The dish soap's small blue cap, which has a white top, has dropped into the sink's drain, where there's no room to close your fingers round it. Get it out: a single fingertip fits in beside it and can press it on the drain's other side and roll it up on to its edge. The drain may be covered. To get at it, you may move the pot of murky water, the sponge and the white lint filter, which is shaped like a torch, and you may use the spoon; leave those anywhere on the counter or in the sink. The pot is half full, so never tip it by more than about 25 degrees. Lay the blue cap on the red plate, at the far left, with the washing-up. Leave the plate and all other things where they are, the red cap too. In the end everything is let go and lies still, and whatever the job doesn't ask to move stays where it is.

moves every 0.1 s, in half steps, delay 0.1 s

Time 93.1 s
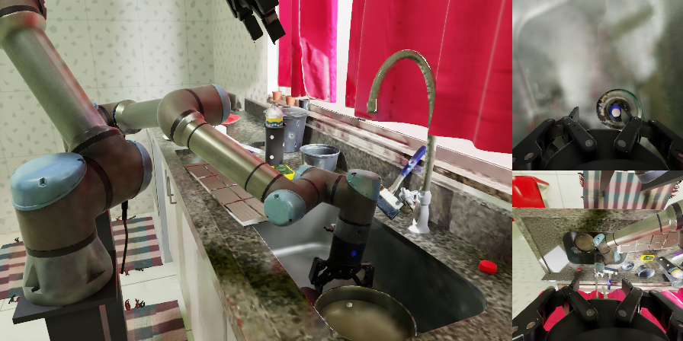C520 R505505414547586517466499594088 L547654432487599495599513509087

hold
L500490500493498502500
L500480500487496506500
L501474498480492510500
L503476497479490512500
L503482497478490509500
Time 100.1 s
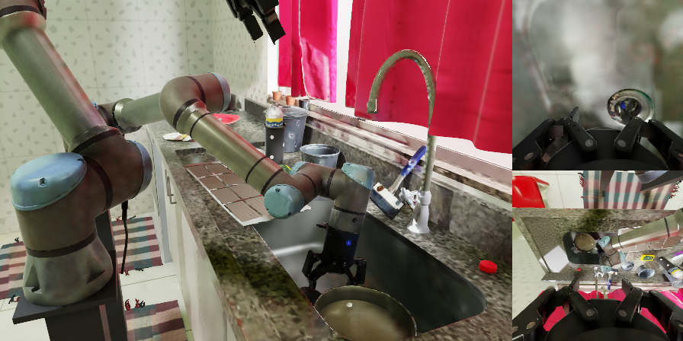C520 R505505414547586517466499594088 L543650430480595475597523512087

L528498506
L519500505
L508500501
hold
hold
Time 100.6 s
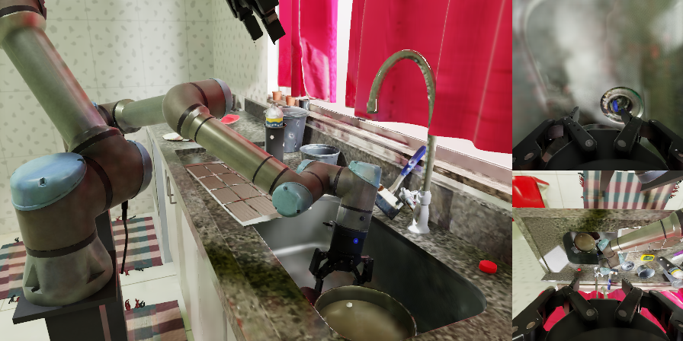C520 R505505414547586517466499594088 L545650431480595475596523512087

L501504498500492500500
L501510496500484500500
L501516498500486500500
L499514497
L497516497
L492524497
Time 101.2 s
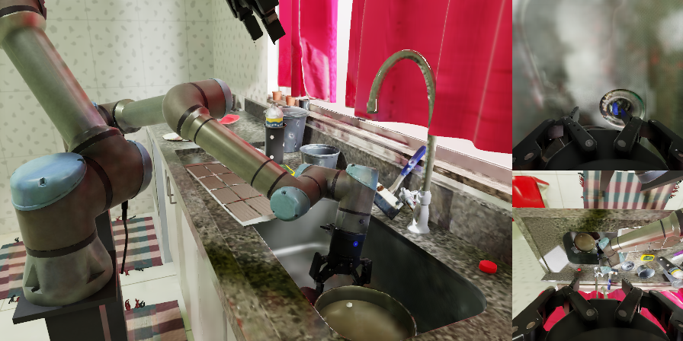C520 R505505414547586517466499594088 L545653430482595474595523519087

L492522497
L492516499
L492512497
L492510497
L495504496
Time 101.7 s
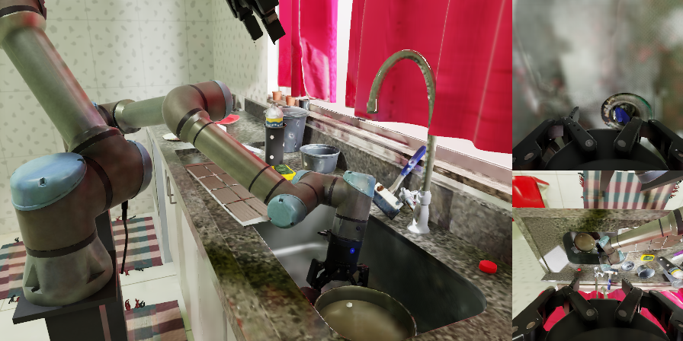C520 R505505414547586517466499594088 L544656430482595474595523519087

L494504500
L494500500
L494496498
L497490497500500500494
L501486498500500500494
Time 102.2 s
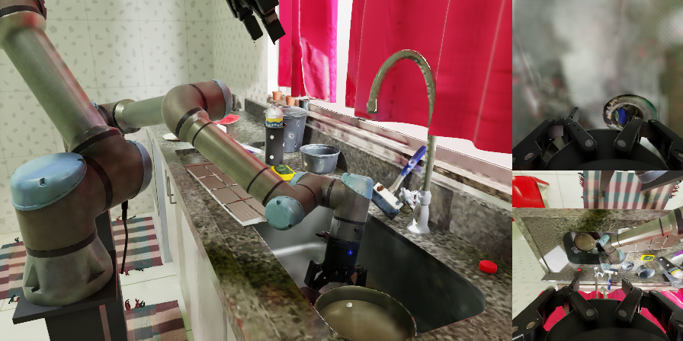C520 R505505414547586517466499594088 L543657430482595474595523519087

L508482501500500500481
L513480500499500502486
L518480502499500502472
L513488500499502502484
L518492504500500500471
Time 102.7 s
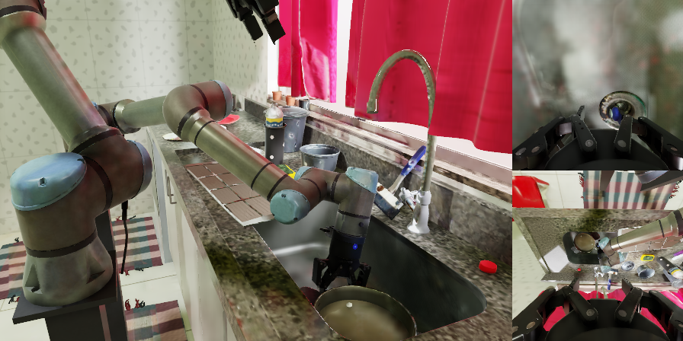C520 R505505414547586517466499594088 L547653431483595474595523519053

L514496503501500503484
L518498504500500500472
L519496505500500500486
L515498505500500500474
L516498504500500500486
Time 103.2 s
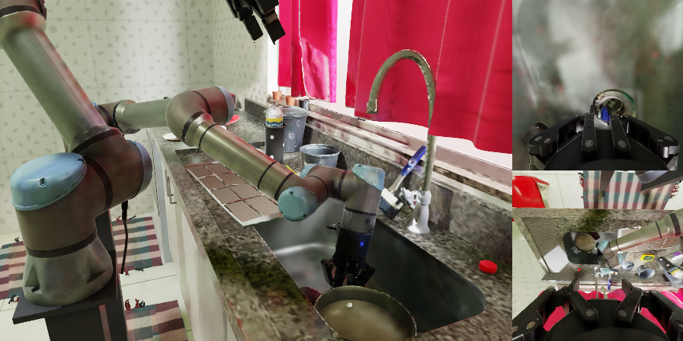C520 R505505414547586517466499594088 L550652431482595474595524519023

L508500503500500500477
L504500501500500500485
L499500502500500500485
L499500502500500500485
hold
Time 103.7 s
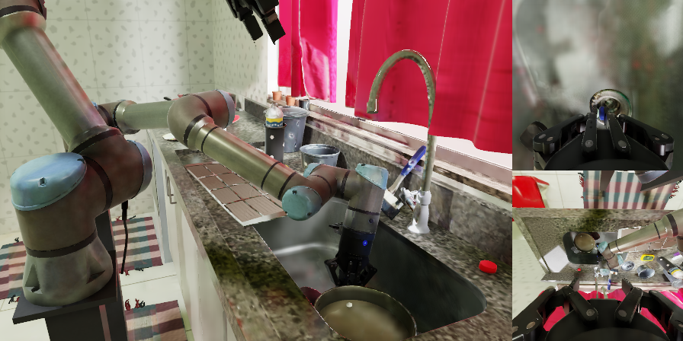C520 R505505414547586517466499594088 L551652432482595474595523519014

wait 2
L497480501
L496460501
L492432504501500496490
L489418502502498494490
L476410506506496483490
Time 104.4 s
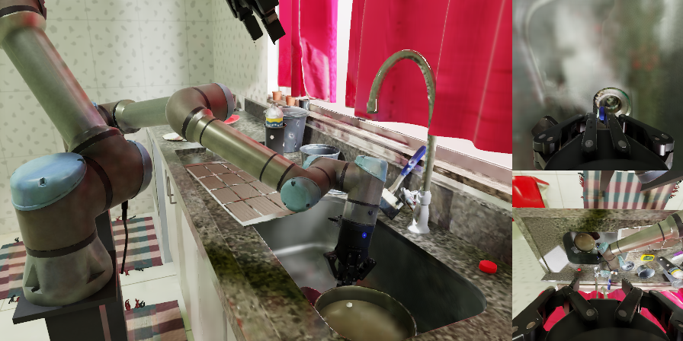C520 R505505414547586517466499594088 L550644433483595475596522519014

L469408508509494476490
L460400511509494474490
L463392508504494476490
L462382505500496481490
L464376504495498483490
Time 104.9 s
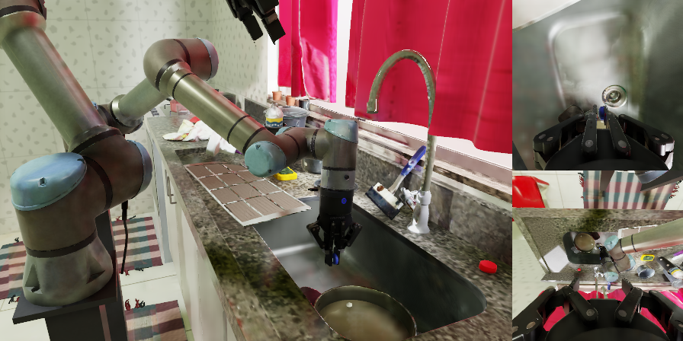C520 R505505414547586517466499594088 L541619435502598479597503524014

L460374517494496487490
L454378534493494489490
L443390564498488493490
L439400582499486497490
L435416604500480500490
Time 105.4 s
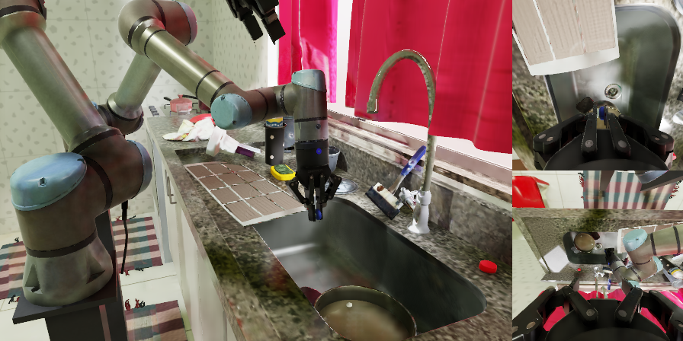C520 R505505414547586517466499594088 L530597444509597477595499530014

L435424610500480500490
L433430616502478501490
L434432619502480501490
L434438623501480503490
L434444625501480503490
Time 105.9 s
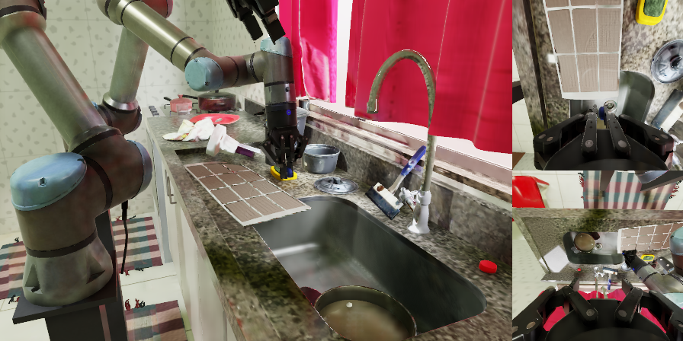C520 R505505414547586517466499594088 L515581470511597479589499545014

L435450627502478505490
L436454630503478503490
L441460634502478505490
L440464636501480503490
L442470637501480504490
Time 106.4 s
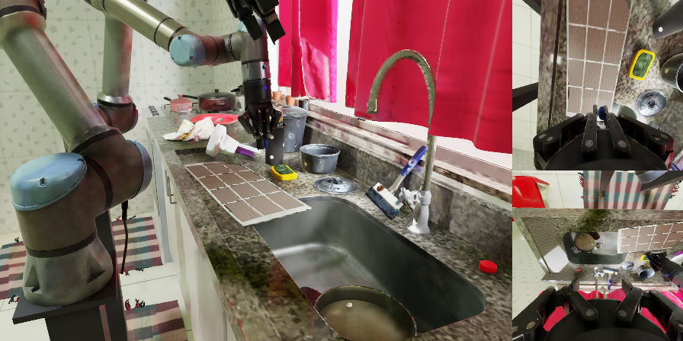C520 R505505414547586517466499594088 L501572500511598483581502559014

L442474638501480504490
L445478640502480505490
L445482640502480505490
L445486640502480505490
L447488642501480504490
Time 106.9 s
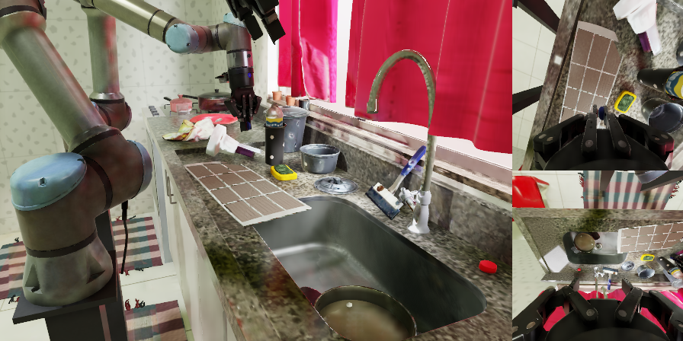C520 R505505414547586517466499594088 L489567532509599486570504571014

L447488640501480504490
L447488640502480505490
L447490640502480507490
L447490642502480507490
L448490643501480504490
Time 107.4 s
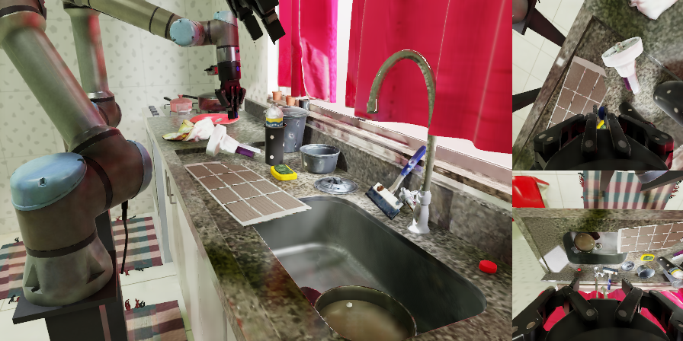C520 R505505414547586517466499594088 L477566564506599488558506581014

L451488642501482504490
L453492642502482505490
L453492642502482505490
L455496643502482505490
L456496646501482504490
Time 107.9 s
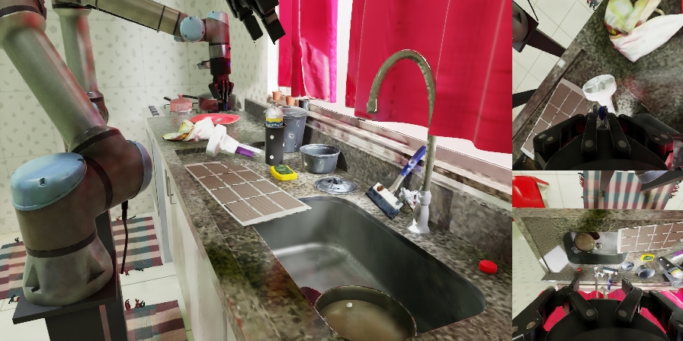C520 R505505414547586517466499594088 L465564599504599490544507590014

L459500645501484504490
L459502645502484505490
L460504645502486505490
L460504645502484505490
L462504646501484503490
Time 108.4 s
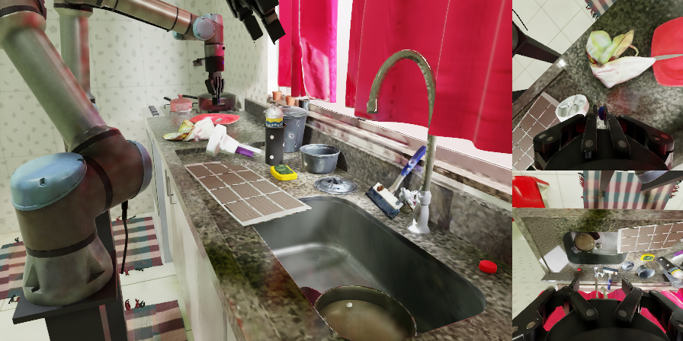C520 R505505414547586517466499594088 L456565632502600492532508594014

L462506646501484503490
L462508646501486504490
L463510644501488504490
L466516635501490504490
L468524629501490503490
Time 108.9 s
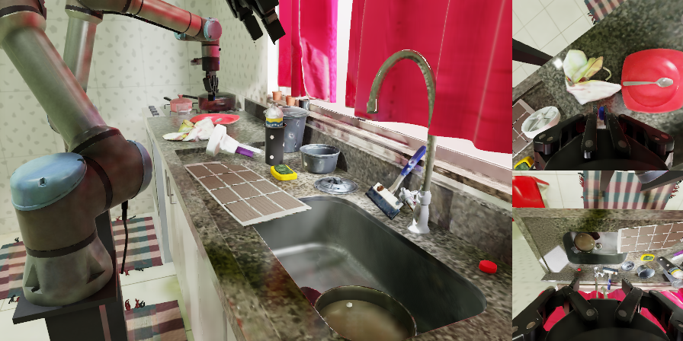C520 R505505414547586517466499594088 L448567664500600492522508597014

L470534619501492503490
L472540613
L476548602
L478552596
L478552590
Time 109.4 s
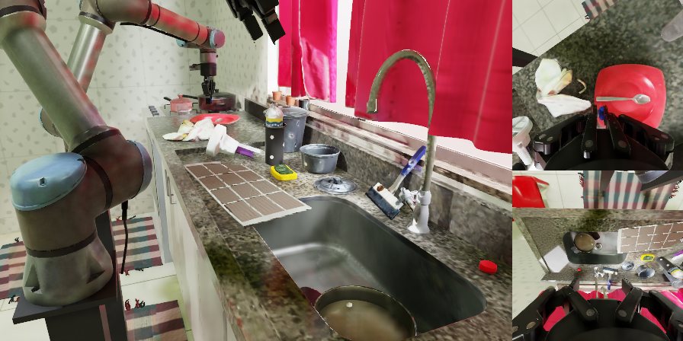C520 R505505414547586517466499594088 L442578688499600492519508598014

L480552586
L483542570
L489534555
L494516530
L498508512
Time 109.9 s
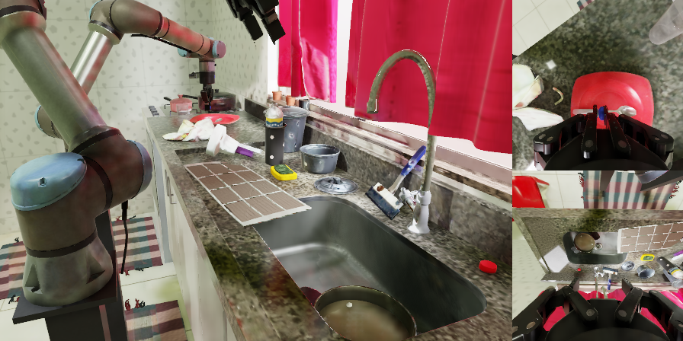C520 R505505414547586517466499594088 L439586701499600492519508598014

L499498502
hold
L499512502
L500528500
L502550501
L502560501500498500490
L502558501
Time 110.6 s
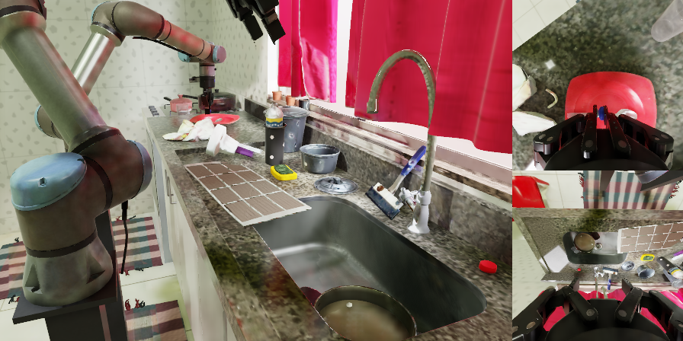C520 R505505414547586517466499594088 L439592701499600493519507598014

L500548500
L500538500
L500532500
L501520498
L499508497
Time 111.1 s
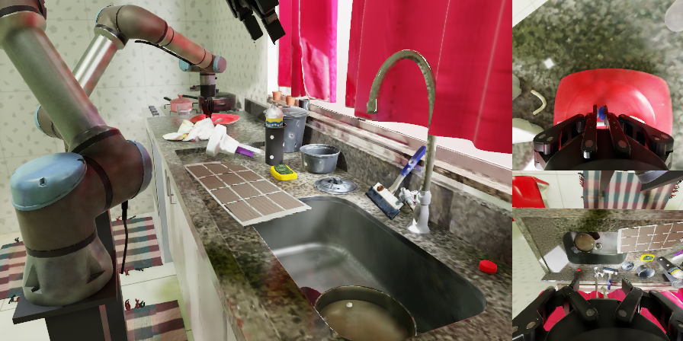C520 R505505414547586517466499594088 L439601701499600493518507598014

L501502498
hold
hold
L500500500500500500517
L501502498500500500517
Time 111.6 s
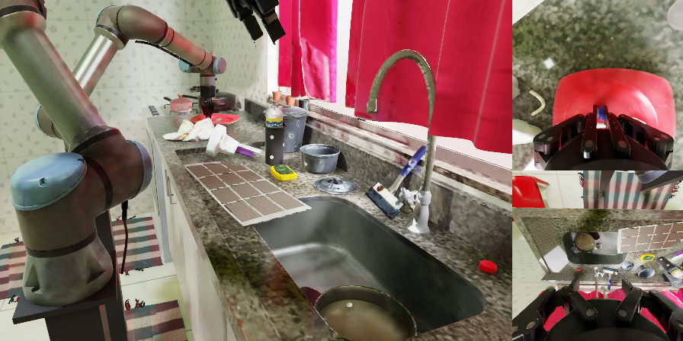C520 R505505414547586517466499594088 L439601701499600493518507598014

L502502507500500500525
L504502518500500500516
L504492529500500500508
L503484533
L505476538
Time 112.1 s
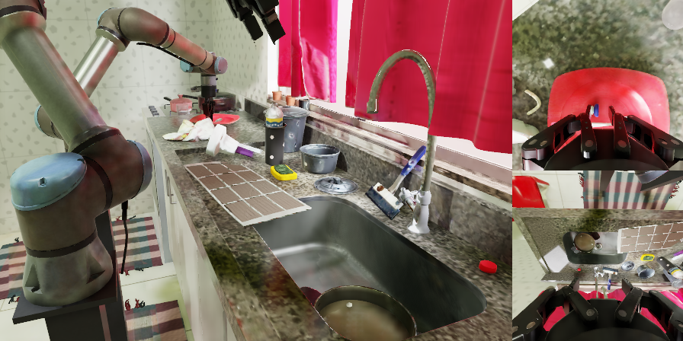C520 R505505414547586517466499594088 L440600706499600493518507598039

L506472543
L505460540
L502450535
L489426519500500500514
L475410506500500500514
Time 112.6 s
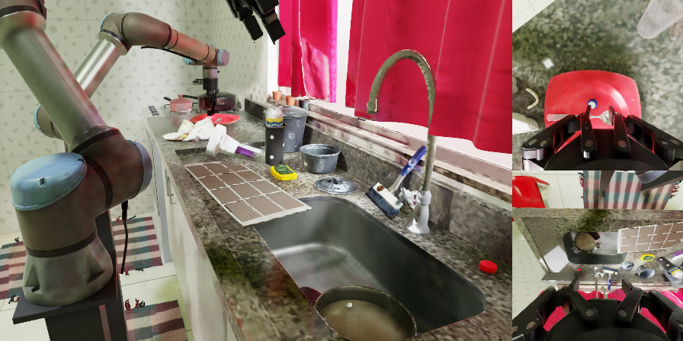C520 R505505414547586517466499594088 L441591713499600492518508598041

L467402492500500500523
L471404492502500501511
L477426494502500501515
L481442495502500501505
L488468498500500500505
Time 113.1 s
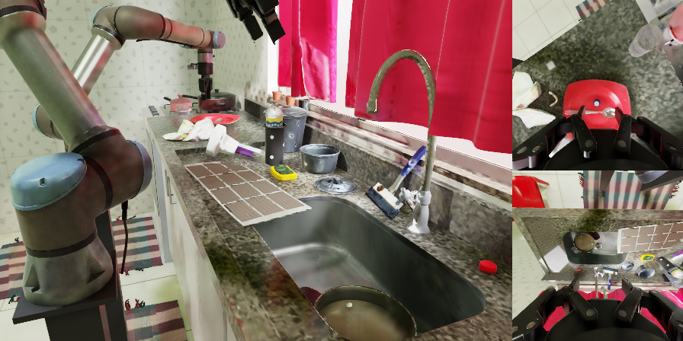C520 R505505414547586517466499594088 L436573711499600493518508598070

L494482500
L497494501
hold
hold
hold
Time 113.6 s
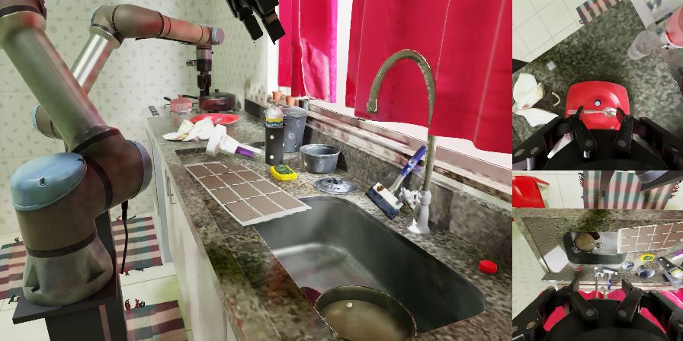C520 R505505414547586517466499594088 L435571711499600493518508598070

hold
hold
hold
hold
hold
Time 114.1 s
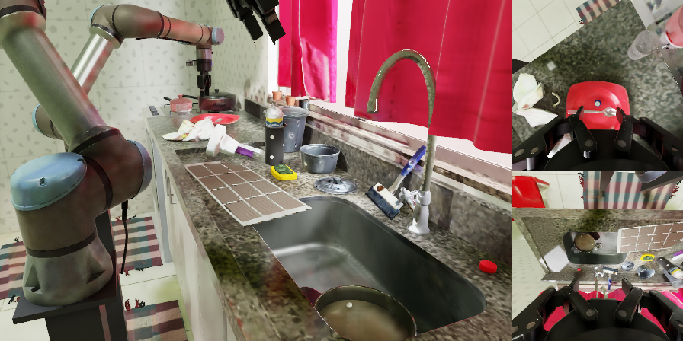C520 R505505414547586517466499594088 L435571711499600492518508598070

hold
hold
hold
hold
hold
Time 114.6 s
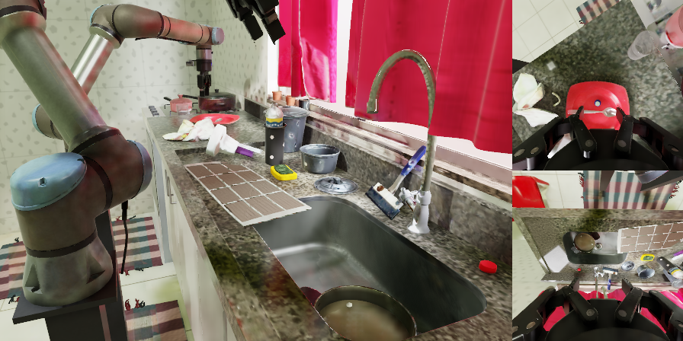C520 R505505414547586517466499594088 L435571711499600493518508598070

done
